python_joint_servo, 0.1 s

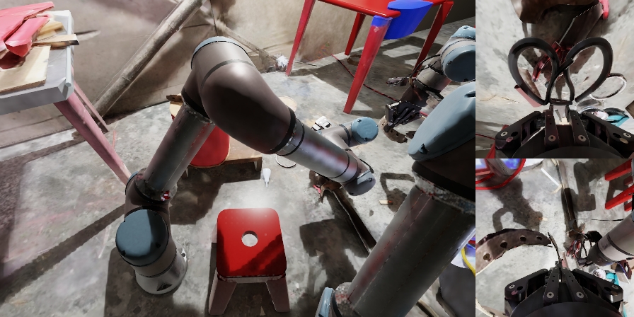R joints 82 -63 70 -89 -78 -34, 665 -212 220, -10 22 -97, -42 88 24, 1. L joints 40 -55 94 -136 -53 -78, 654 -18 63, 53 32 -79, -51 86 0, 27. Camera -123 6 733, 62 28 -73, 42 -91 0
right.servo_j([1.429, -1.100, 1.226, -1.554, -1.366, -0.588])
right.gripper.move(0.001)
left.servo_j([0.694, -0.963, 1.647, -2.366, -0.924, -1.368])
left.gripper.move(0.027)

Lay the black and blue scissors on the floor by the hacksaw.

right.gripper.move(0.000)
left.servo_j([0.762, -1.063, 1.553, -2.062, -0.906, -1.549])
left.gripper.move(0.000)
